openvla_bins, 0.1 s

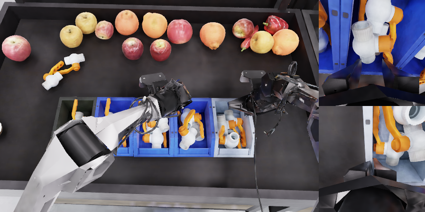R 279 20 869, 0 33 94, -100 -1 0, 3. L -8 12 847, -22 16 96, -95 18 -24, 37. Camera 845, 1 -48 -88

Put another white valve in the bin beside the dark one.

128 128 128 128 128 128 0 113 119 124 126 130 134 132
